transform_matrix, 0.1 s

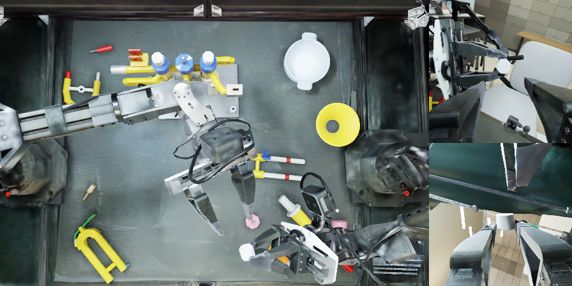R -140 -71 349, 6 93 36, 18 34 -92, 20. L -84 -45 352, -92 -39 -2, -37 88 31, 48. Camera 1 -5 857, 8 -2 -100, 0 -100 2
right matrix: 0.982 0.179 0.057 -0.140 -0.117 0.341 0.933 -0.071 0.148 -0.923 0.356 0.349; gripper: 0.020
left matrix: 0.103 -0.372 -0.922 -0.084 -0.288 0.876 -0.386 -0.045 0.952 0.306 -0.017 0.352; gripper: 0.048

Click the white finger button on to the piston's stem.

right matrix: 0.985 0.161 0.063 -0.141 -0.117 0.349 0.930 -0.069 0.128 -0.923 0.363 0.342; gripper: 0.000
left matrix: 0.103 -0.359 -0.928 -0.088 -0.269 0.888 -0.373 -0.046 0.958 0.288 -0.005 0.357; gripper: 0.049
